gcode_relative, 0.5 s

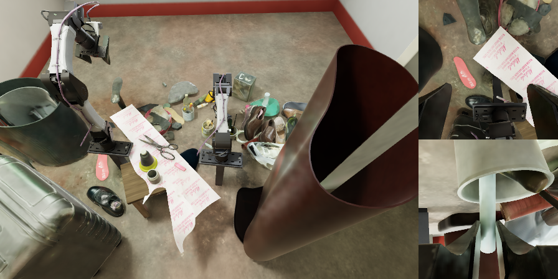R 325 -310 106, -33 -32 -89, 51 -85 12, 16. L 281 320 614, 47 -1 -88, -1 -100 1, 87. Camera -515 -279 1264, 54 6 -84, 11 -99 0

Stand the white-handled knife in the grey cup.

T1 G91 G1 X-0.7 Y-0.2 Z-1.1 A-0.1 B0.0 C-0.3 S37.1
